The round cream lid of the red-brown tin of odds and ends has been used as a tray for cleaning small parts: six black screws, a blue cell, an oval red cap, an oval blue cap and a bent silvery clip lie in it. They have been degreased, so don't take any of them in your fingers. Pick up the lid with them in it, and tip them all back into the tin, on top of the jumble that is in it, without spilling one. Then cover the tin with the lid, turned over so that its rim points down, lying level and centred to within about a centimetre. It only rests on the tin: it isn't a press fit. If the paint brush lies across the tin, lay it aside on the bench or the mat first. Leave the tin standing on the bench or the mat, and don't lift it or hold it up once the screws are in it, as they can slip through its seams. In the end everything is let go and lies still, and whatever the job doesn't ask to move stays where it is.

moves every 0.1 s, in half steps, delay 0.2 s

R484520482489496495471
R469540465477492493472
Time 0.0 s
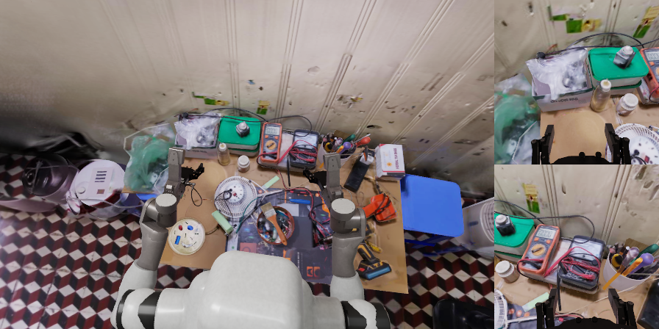C568 R558760351489558581599501513070e571754225 L445762356515558580598500482071e410750232

R465538464477490493481
R467534465480490492500
R466542458473490491500
R469548455469490487500e633442556
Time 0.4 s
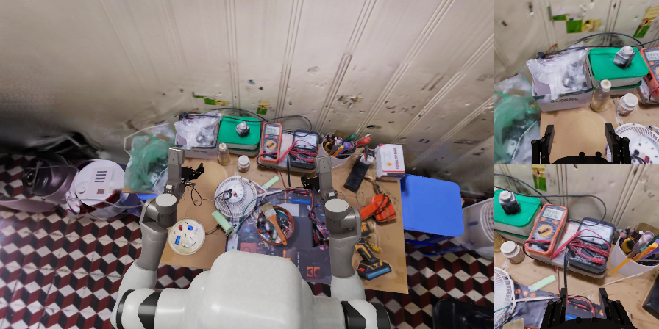C568 R551767345486569571598501518042e580751228 L445762356515558580598500482071e410750232

R467560445464488483500e610444563
R466566440462486482500e583450565
R470558446468488484500e554462557
R472548458473488487500
